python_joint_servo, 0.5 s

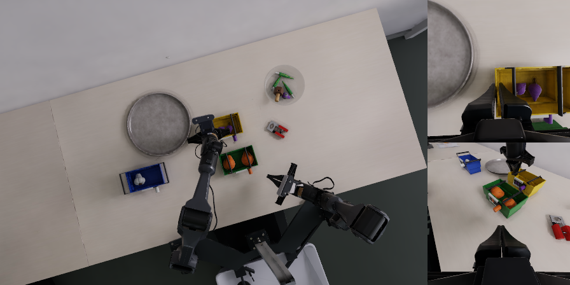R joints 32 91 -6 -15 -42 3, 197 -100 72, 50 62 -61, 78 -63 0, 0. L joints -31 128 -89 11 41 -34, 443 88 51, 33 -1 -94, -5 -100 -1, 7. Camera 339 94 1481, 4 -1 -100, -28 -96 0
right.servo_j([0.564, 1.582, -0.100, -0.257, -0.740, 0.060])
right.gripper.move(0.000)
left.servo_j([-0.539, 2.232, -1.561, 0.193, 0.716, -0.598])
left.gripper.move(0.007)

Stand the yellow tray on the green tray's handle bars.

left.servo_j([-0.534, 2.231, -1.568, 0.198, 0.716, -0.605])
left.gripper.move(0.000)
